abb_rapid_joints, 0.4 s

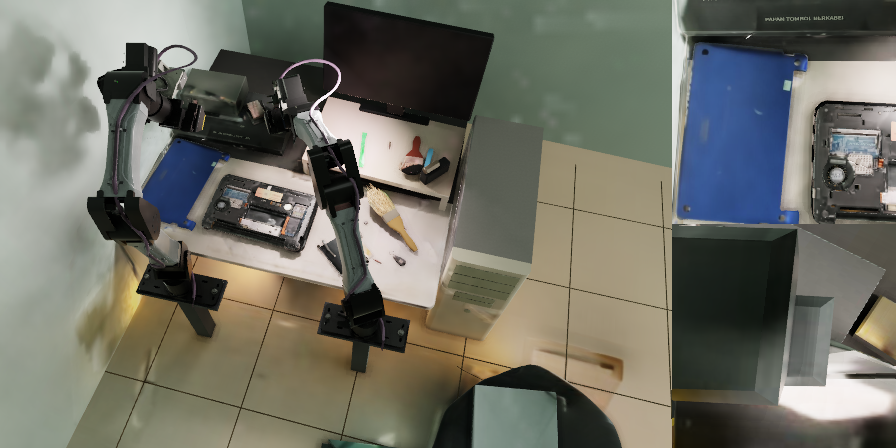R joints 32 130 106 -24 -2 1, 503 93 100, 56 38 -74, 54 -84 -3, 71. L joints 13 77 97 -83 6 11, 275 276 306, 47 -1 -88, 1 -100 1, 94. Camera -473 -274 1284, 49 12 -86, 23 -97 0
T_ROB_R: MoveAbsJ [32.3,129.6,105.7,-23.6,-1.6,0.8], vmax, fine, tool0;
T_ROB_R: g_MoveTo 71.3;
T_ROB_L: MoveAbsJ [12.9,76.8,97.3,-83.1,6.4,11.0], vmax, fine, tool0;
T_ROB_L: g_MoveTo 94.4;

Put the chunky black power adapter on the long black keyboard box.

T_ROB_R: MoveAbsJ [32.2,144.1,126.6,-27.1,-0.1,0.2], vmax, fine, tool0;
T_ROB_R: g_MoveTo 30.4;
